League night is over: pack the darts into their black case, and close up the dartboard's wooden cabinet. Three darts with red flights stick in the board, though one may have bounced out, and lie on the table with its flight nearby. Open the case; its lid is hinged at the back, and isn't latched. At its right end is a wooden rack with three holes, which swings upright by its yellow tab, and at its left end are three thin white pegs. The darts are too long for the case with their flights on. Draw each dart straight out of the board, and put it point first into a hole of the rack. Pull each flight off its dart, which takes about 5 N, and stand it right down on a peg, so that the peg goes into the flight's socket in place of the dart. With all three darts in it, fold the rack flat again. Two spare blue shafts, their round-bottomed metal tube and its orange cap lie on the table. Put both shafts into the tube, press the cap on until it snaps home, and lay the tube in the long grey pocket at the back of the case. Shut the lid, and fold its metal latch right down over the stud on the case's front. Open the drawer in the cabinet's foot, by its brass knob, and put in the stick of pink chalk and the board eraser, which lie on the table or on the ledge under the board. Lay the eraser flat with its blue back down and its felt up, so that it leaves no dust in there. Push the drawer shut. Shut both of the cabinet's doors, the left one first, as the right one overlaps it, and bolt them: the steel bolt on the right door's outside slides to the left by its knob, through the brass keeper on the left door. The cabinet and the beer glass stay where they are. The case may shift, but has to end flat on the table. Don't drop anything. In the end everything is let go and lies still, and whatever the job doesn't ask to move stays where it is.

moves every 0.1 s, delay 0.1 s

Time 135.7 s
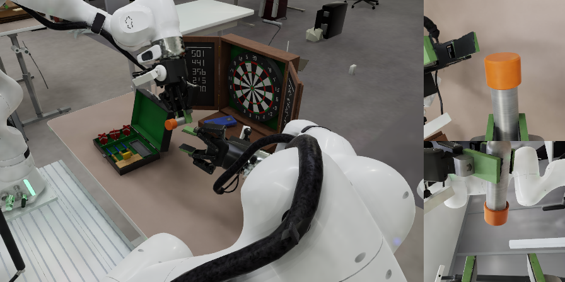C535 R483620423408484536481598495046e530568300 L482622447522587456421542544022e350542471

R513514516496506489494e493493502 L482509516503484503490
R508512512496504491500e494494502 L482509514503489501490
R506509510496504491500 L479505512502490502490
R511514517495506488500 L480510516503485504490
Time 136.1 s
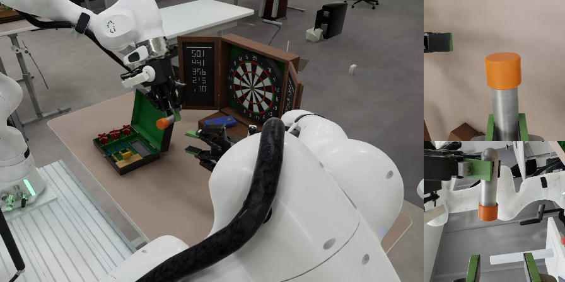C535 R486624427410499543494599490040e523561299 L475625453526589463413538531022e340541471

R507509514496505490500 L484509513503489502490
R503507514496504491500 L481507511503489501490
R510513518495507488500 L479510516503484503490
R507509513497505491500 L483510514503490502490
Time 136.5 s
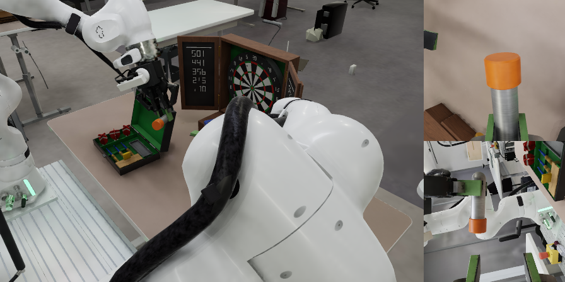C535 R491629434415516550509598483040e518556302 L468629459528592472407533514022e334541470

R503507515496504491500 L482509511503490502490
R510513518495507489500 L480512516503484503490
R507509515496505491500 L483510513503489502490
R503509515496504491500 L482509511503490501490
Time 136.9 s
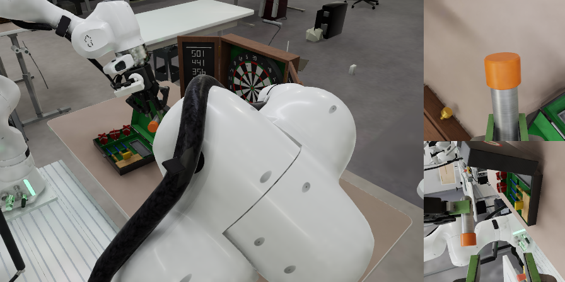C535 R494634441423532555522594476040e512552307 L460633465529594481404529498022e327541468

R511512519496507488500 L481513516503485503490
R506509515496505491500 L483512513503489502490
R502509516496504491500 L483509511503489502490
R511513518496506488500 L482513515503484503490
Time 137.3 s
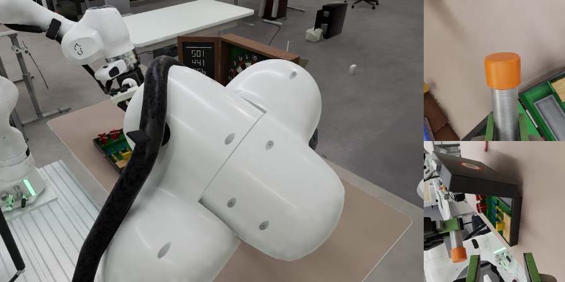C535 R496638447433546558534589469040e506548313 L453638470528595489405526483022e321542465

R507509515497505491500 L485512513503490502490
R501510516495505492500 L485512512503490501490
R510513519495507489500 L482515516503484503490
R506510515496505491500 L485514513503489503490
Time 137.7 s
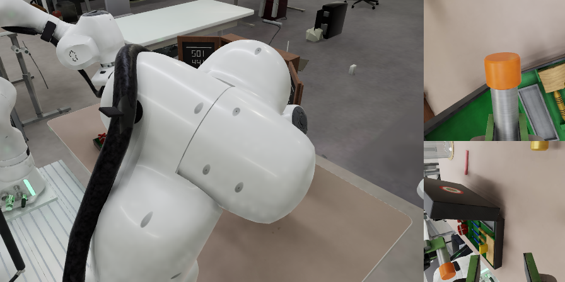C535 R500643454445558560543581460040e499545320 L447643476525597498409523465022e318543462

R502511517496504491500 L487512511503490502490
R511513517496507488500 L484517515503485503490
R507509514497505491500e475497522 L486515513503489502490
R498509513496503493500 L490515511503491501490
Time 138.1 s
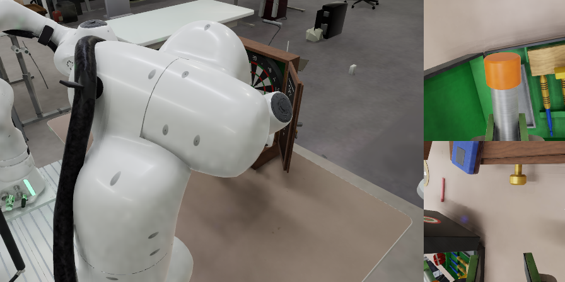C535 R502649462463571559553569451040e489543330 L440651482521598507417521449022e318543458

R506505507498502496500 L494508507501494501490
R509509513497505492500 L490518512503492502490
R502510514497505492500 L493515510502491501490
R502513514497504492500 L494525513502495501490
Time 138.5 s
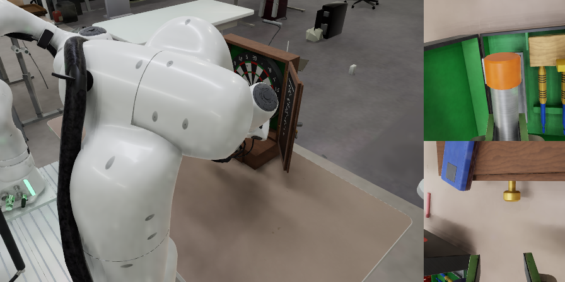C535 R505651465471576559556563446040e487544335 L437655486518598511422521441022e319543457

R507512510496504493500 L499525512
R505510511496504493500 L499526513
R501508510497503494500 L500519510
R503506506498502496500 L500512506
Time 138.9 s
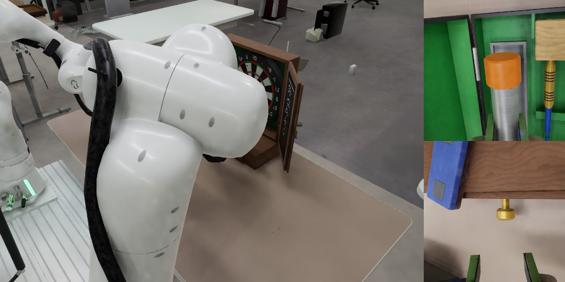C535 R506655470483581557559554440040e491546339 L435665490517598512424521439022e326542458

R503507507498502496500 L500506503
R503508508498503495500e509505508 L500502501
R501508508498503495500e509506508
R503508506498502496500
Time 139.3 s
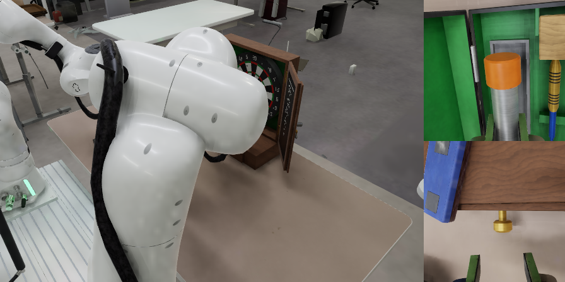C535 R507657473491583555560549437040e492547343 L435668491517598512424521439022e328542459

R503506505498502497500
R500504507498502497500
R502506505498502496500
R504506503499501497500
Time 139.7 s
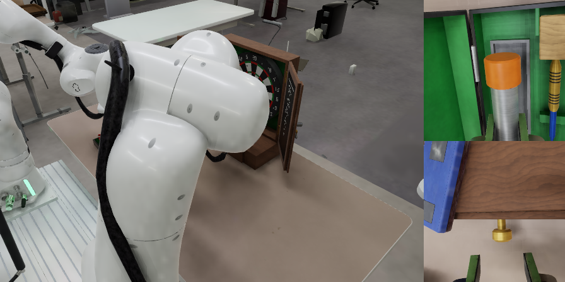C535 R508659475497585553561544434040e493548345 L435668491517598512424521439022e328542459

R501504502
hold
hold
hold
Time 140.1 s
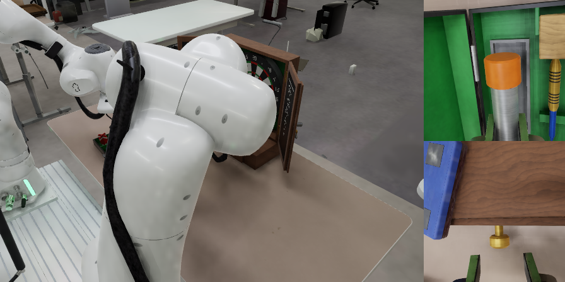C535 R509660476498585553561543433040e496550346 L435668491517598512424521439022e328542459

hold
R499510506 L500504500
R499518512 L500508500
R500523515 L501511500500499500490
R502520515 L502511500
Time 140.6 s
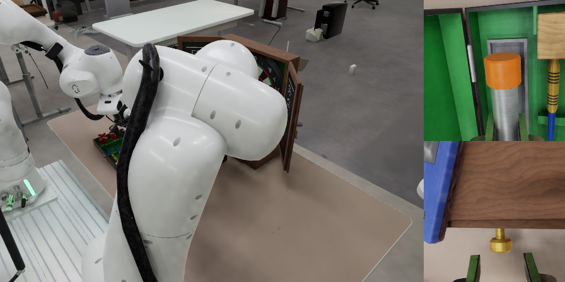C535 R508665478498585552561542433040e501553348 L435669491517598513424521439022e329542460

R500513512 L502510499
R500512509 L501510499
R501508505500501500460 L501507500500500500514
R500503502500500500460 L502503500500500500507
